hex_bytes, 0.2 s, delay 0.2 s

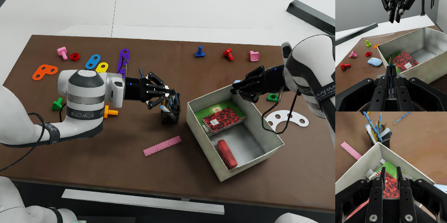R 209 583 428, -64 71 30, 44 1 90, 21. L 1 619 442, 95 31 11, 4 22 -97, 6. Camera 847, -2 86 51, 100 2 0

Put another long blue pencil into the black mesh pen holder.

800800800800800800C397F080380C7F47FE809F99
